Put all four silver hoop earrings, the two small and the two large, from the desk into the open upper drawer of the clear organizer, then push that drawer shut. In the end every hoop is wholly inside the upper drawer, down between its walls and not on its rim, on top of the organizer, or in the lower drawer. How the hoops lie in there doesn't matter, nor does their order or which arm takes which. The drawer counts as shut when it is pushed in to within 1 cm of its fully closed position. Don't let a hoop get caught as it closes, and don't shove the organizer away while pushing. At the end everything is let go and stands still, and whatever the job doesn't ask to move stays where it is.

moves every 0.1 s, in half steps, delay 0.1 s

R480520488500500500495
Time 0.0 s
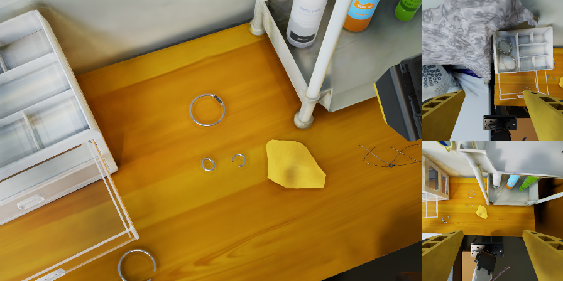C570 R552613305481588543593501538094 L417612275486588546593495537094

R461538477500500500495
R462538473500504500494
R463538477502510501490
R460546487502514501490
R456556488499514502494
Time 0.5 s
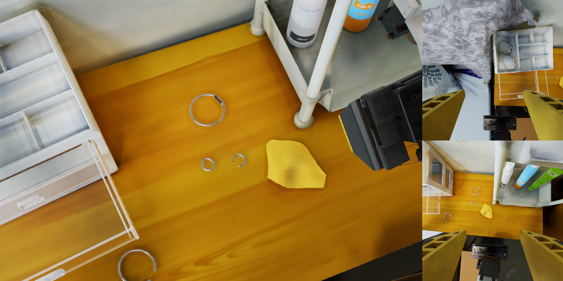C570 R542622301478588542590501544080 L417612275486588546593495537094

R461560498500518500490
R463562506500518500490
R463562513500518500495
R465562522500516500500
R465562530500514500500
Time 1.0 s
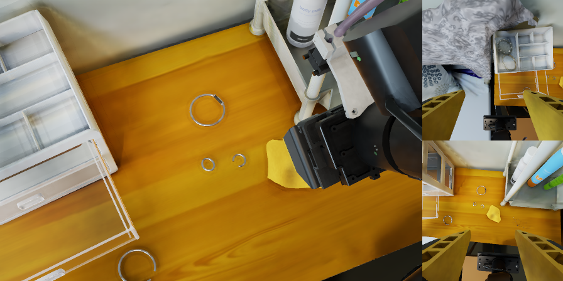C570 R531635302479588542591501542069 L417612275486588546593495537094

R466562534499512498500
R466564534493506494500
R466564534486500490500
R464564534483496487500
R459564535480490488500
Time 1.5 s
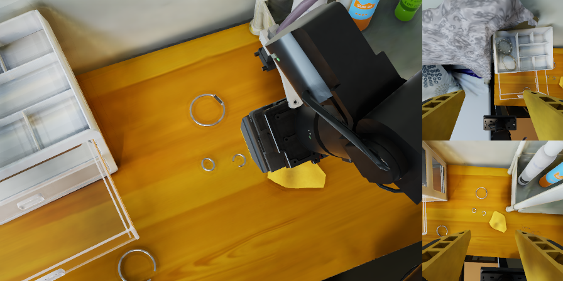C570 R523650310484592537592499540069 L417612275486588546593495537094

R455560535478486488500
R456548534480484490500
R449538542483484493500
R444532547483482495500
R447530544485484496500
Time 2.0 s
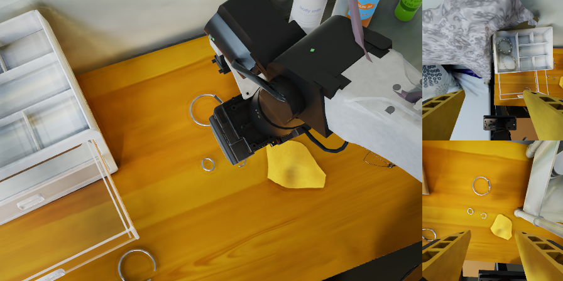C570 R516665315494598518588497548069 L417612275486588546593495537094

R449534544483484495500
R449536544483484495500
R449538544483484495500
R462524531488488497500
R467518530494490500500
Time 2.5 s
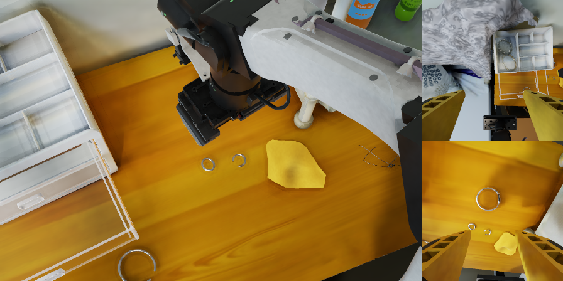C570 R508675322500600503583498556069 L417612275486588546593495537094

R469512531498492501500
R469514531498494501500
R472514526496494501500
R475510524
R477506523
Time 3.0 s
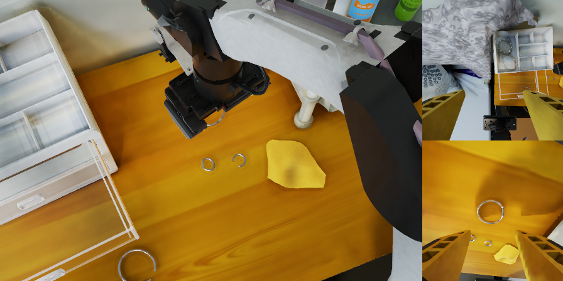C570 R505680326501600500581499559069 L417612275486588546593495537094

R478504521499496502500
R480504519
R480506519498496501500
R483504518
R483500516
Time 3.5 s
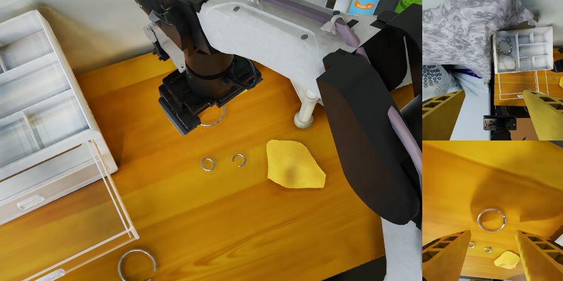C570 R503682328502600498580499560069 L417612275486588546593495537094

R486496513
R487494511
R487494511
R487494511
R489494509
R492496508
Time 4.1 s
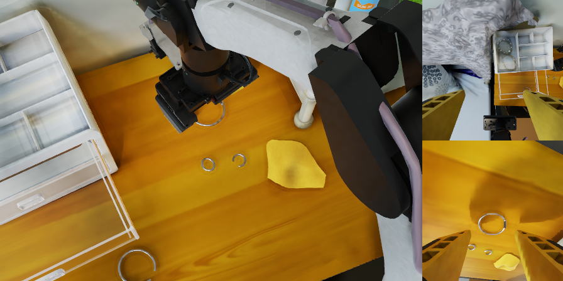C570 R502682329502600498580500560069 L417612275486588546593495537094

R495498503
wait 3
R502506499
R504514495
R506520491500500500495
R510524486499500498495
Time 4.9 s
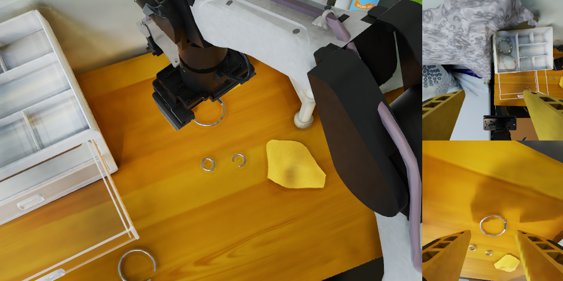C570 R501682330500600499580500561067 L417612275486588546593495537094

R515524483497500497495
R515524483497500497495
R512526485
R512528485
R512528487
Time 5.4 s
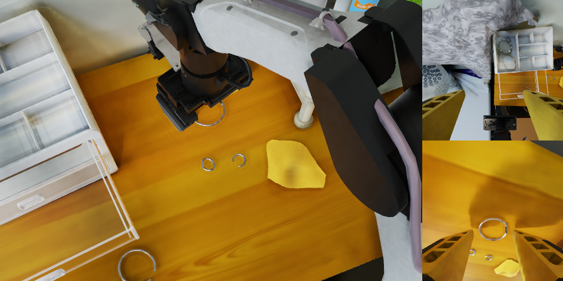C570 R501685330500600500580500561061 L417612275486588546593495537094

R512524485495500496500
R512522485495500496500
R512518485
R512516485
R512516485
R512516487
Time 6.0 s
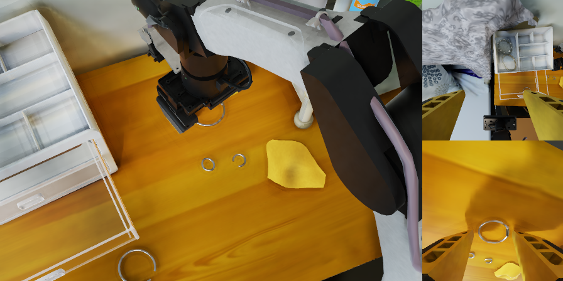C570 R501686329500600499579501561061 L417612275486588546593495537094

R509512490
R505506495
R506506493
R504506495
R506506493
R504506493
R506506493
R505506495
R504506495
R506506493
R506506493
R506506493499500498495
R506506493499502498495
R506506493499500498490
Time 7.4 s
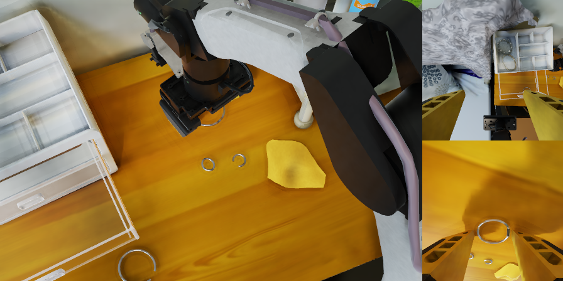C570 R502687329501600498579501561057 L417612275486588545593495537094

R506506493499500498490
R506506493499500498490
R506506493499502498490
R506506493499502498495
R506506493499502498495
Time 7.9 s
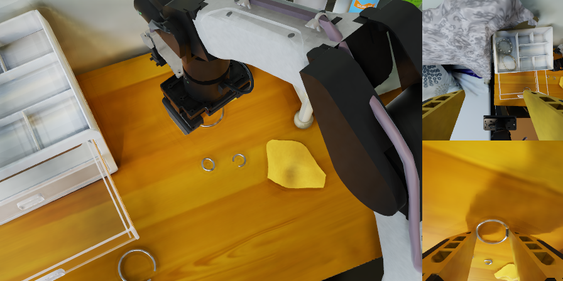C570 R502687329500600499579501561050 L417612275486588545593495537094

R506494493497500497495
R506482493497500497505
R503462497
R499440502
R490442514507502504500
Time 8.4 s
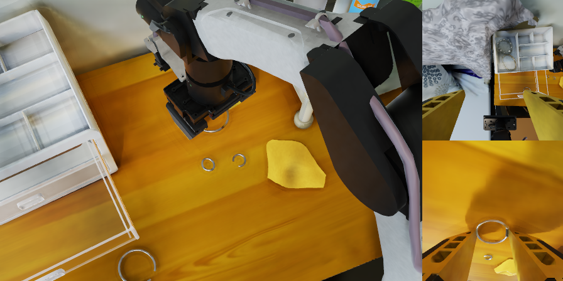C570 R505686325505600492579500561050 L417612275486588545593495537094

R481448526512502509500
R481454524512502509500
R481456524512500509500
R482456522512500509500
R482456522512500509500
R486460519511500507500
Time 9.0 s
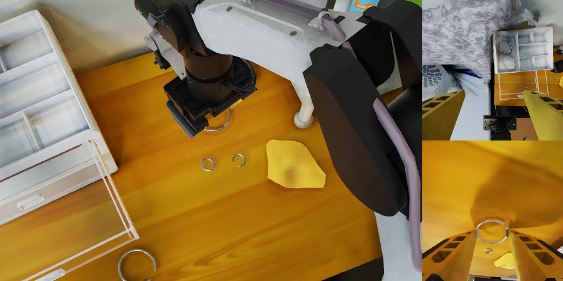C570 R503683327503600495579500561050 L417612275486588545593495537094

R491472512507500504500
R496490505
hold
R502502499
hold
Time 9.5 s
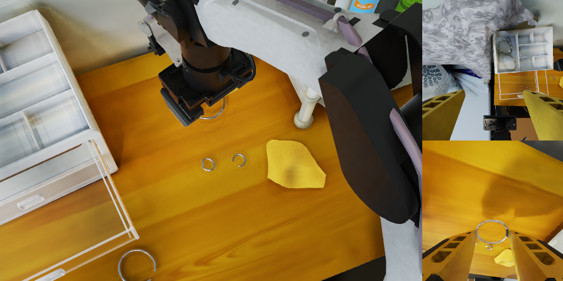C570 R502679328501600498579501561050 L417612275486588545593495537094

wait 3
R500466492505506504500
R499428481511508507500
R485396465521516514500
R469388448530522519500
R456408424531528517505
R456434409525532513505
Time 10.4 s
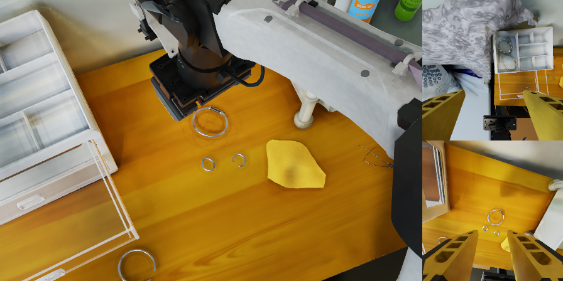C570 R497658321490599514583501556044 L417612275486588545593495537094

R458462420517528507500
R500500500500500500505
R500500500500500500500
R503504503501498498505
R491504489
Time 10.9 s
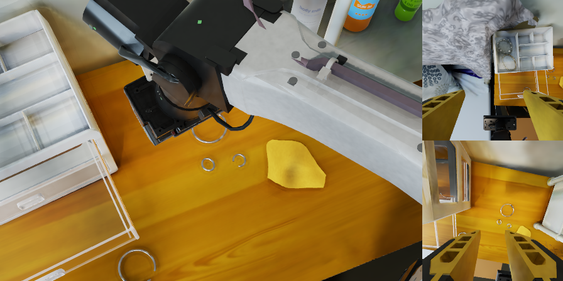C570 R492652313485597520585502552036 L417612275486588545593495537094

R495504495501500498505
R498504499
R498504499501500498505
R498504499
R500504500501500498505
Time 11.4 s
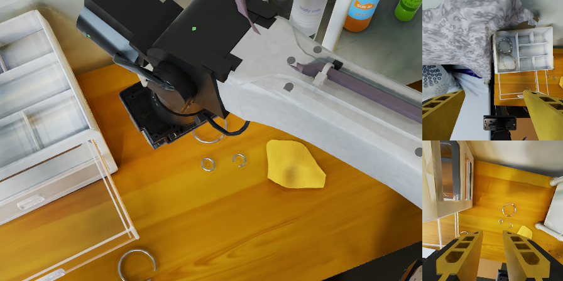C570 R491652313485597520585502552029 L417612275486588545593495537094

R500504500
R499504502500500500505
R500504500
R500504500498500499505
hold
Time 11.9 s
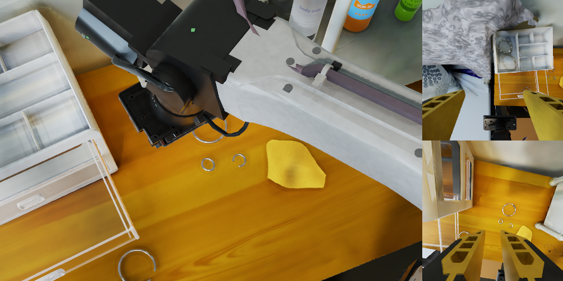C570 R491652313486597520585502552021 L417612275486588545593495537094

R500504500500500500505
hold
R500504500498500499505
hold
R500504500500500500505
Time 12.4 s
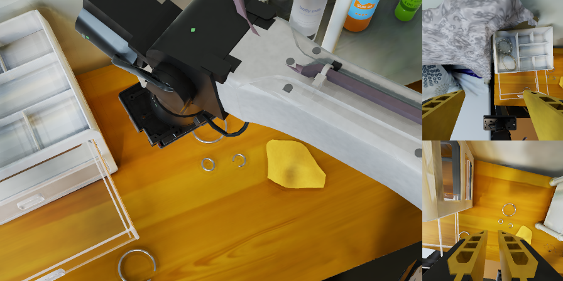C570 R491652313486597520585502552014 L417612275486588545593495537094

hold
R500504500498500499505
R502504499
R502504499499500498505
R501504498
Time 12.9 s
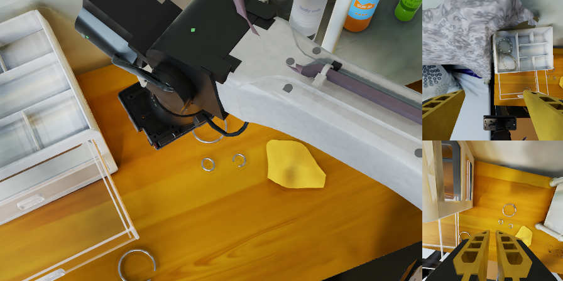C570 R491652313485597521585502552006 L417612275486588545593495537094

R502504499498500499505
R502502501
R501502498500500500505
hold
R501502498500500500505
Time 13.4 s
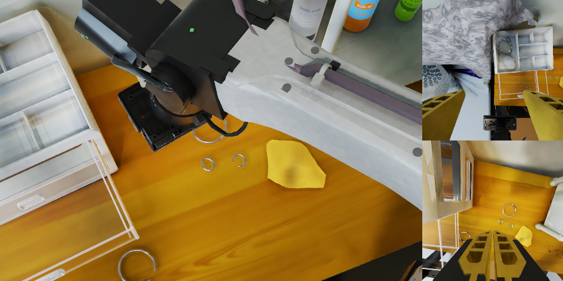C570 R491652313485597520585502552000 L417612275486588545593495537094

hold
R512528509495498495540
R523552521488496491540
R535572530481492486540
R545576539478488484530
R539560533483486487519
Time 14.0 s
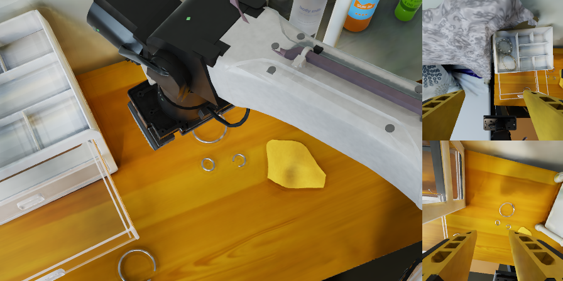C570 R496661317492599512585500552063 L417612275486588545593495537094

R532560525483484487505
R525560521482484489500
R522562518482486489500
R513538514489488495500
R503526511494492498500
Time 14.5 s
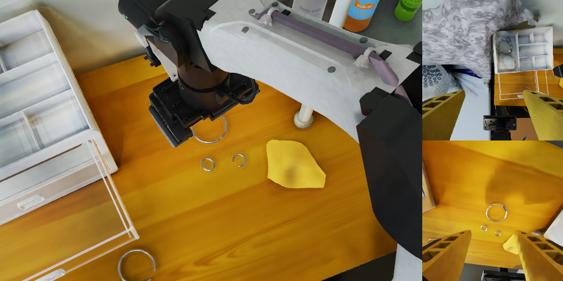C570 R502674320502600500582499558068 L417612275486588545593495537094

R499524510498494501500
R499530510
R504530507
R508530502
R508528500496496499500
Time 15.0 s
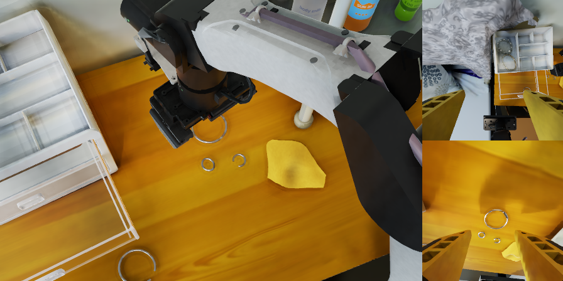C570 R501678322501600500581499559068 L417612275486588545593495537094

R508526500494496498500
R508526500494498498500
R508526502
R508520500
R508514500
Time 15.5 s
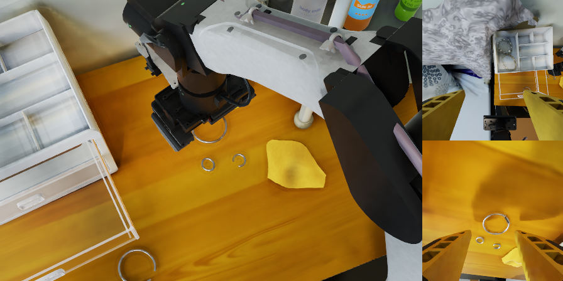C570 R501682322502600498580500560068 L417612275486588545593495537094

R506510500
R506510502
R506510502
R506510500
R506508500
R502504499
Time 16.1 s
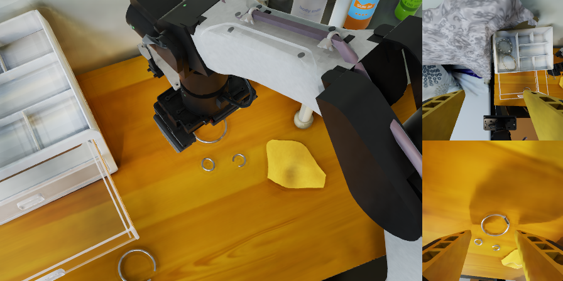C570 R502683322502600497580500560068 L417612275486588545593495537094

hold
hold
hold
R504506501501500498495
R506514500501500498495
R508518500501500498494
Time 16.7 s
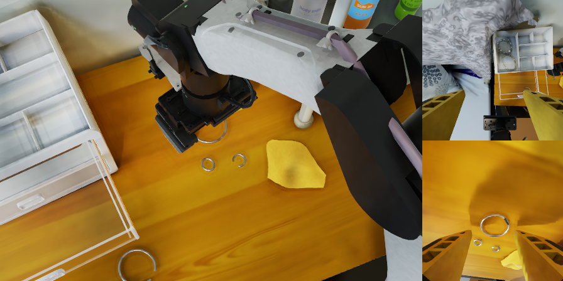C570 R502684322501600497580501560064 L417612275486588545593495537094

R508520500
R506518502
R504516501
R504510501
R504506501
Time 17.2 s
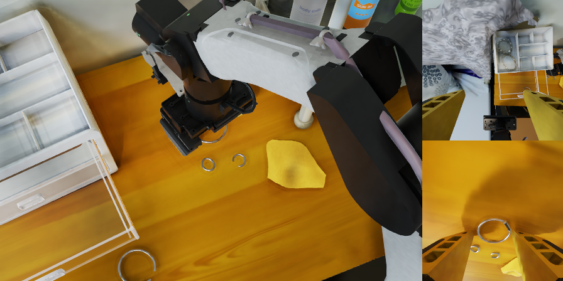C570 R503687322501600497580501560061 L417612275486588545593495537094

R504508499
R504506499
R504506499
R504506501
R504508499501500498495
R504508499501500498495
R504506499501500498490
R505506497499500498490
R505506497499500498490
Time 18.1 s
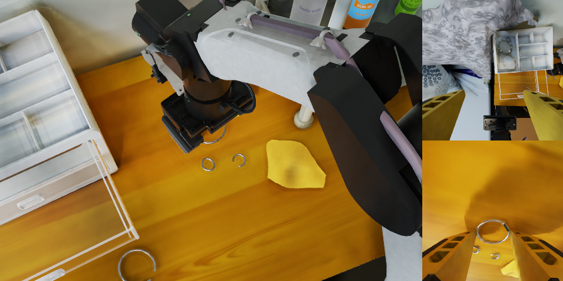C570 R502687322501600498580501560051 L417612275486588545593495537094

R505506497499500498490
R505506497499500498495
R505506497499500498495
R505494497499500498495
R505482497499500498505
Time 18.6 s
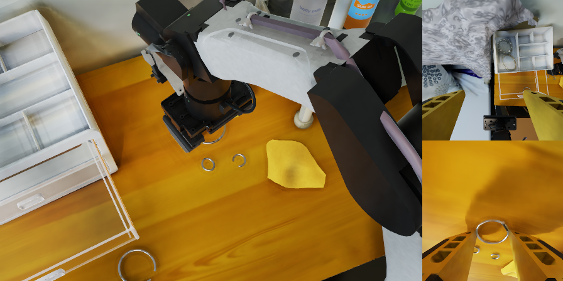C570 R502687322501600498580501560050 L417612275486588545593495537094

R502462499
R502442501
R491442512505500504500
R479446525512500509500
R478452527513500512500
R482456522512500509500
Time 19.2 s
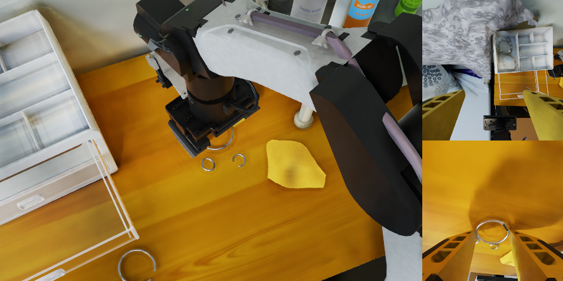C570 R505685319506600493580500560050 L417612275486588545593495537094

R482456522512500509500
R482456522512500509500
R485460519510500509500
R491472512507500506500
R495486505
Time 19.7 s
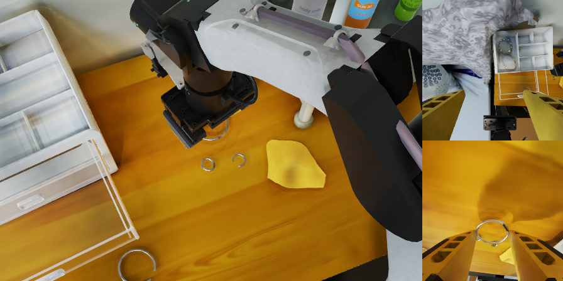C570 R502680322501600497580500560050 L417612275486588545593495537094

hold
hold
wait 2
R498466491505504504500
R498430485511508507500
R484398469521516514500
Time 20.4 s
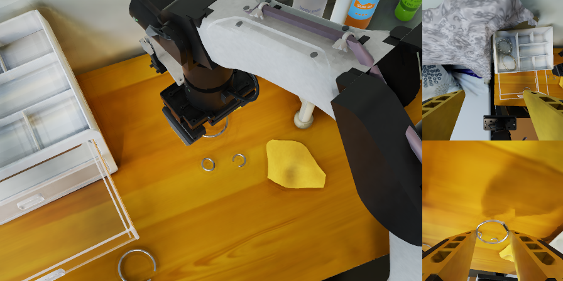C570 R503676321501600498580501560050 L417612275486588545593495537094

R470388459530524519500
R453404435533528517500
R451426420529532514500
R457458422517528507500
R465476432508526500500
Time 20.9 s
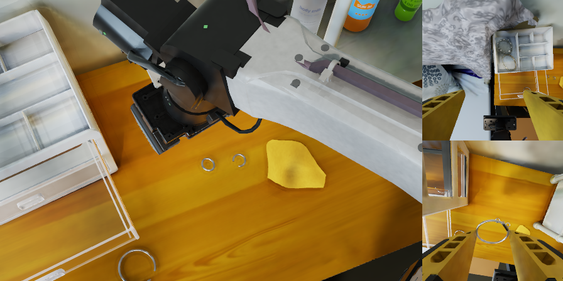C570 R492652309485597520585502552050 L417612275486588545593495537094

R463482444505522497500
R446478454506518500500
R432480459506514500500
R431496458503512497500
R426512459502510494500
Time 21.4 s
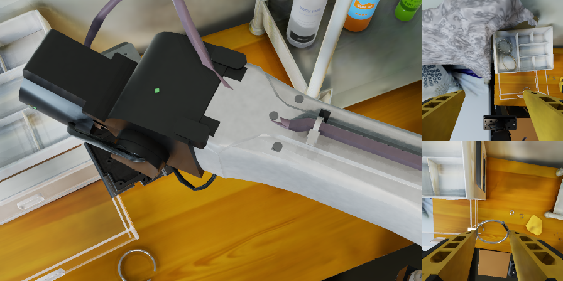C570 R482645298486596523588502548050 L417612275486588545593495537094

R423516462502510494500
R421518464502510494500
R424536467502510494500
R428552468502508494500
R438560471502508494500
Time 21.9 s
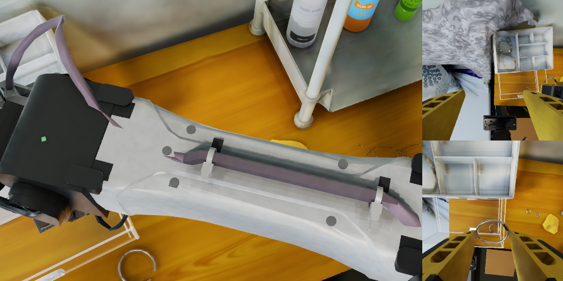C570 R466646290487597522589502546050 L417612275486588545593495537094

R455550482504506495500
R474552491503506497500
R485554500505506497500
R494562498504504495500
R508572494501502488500
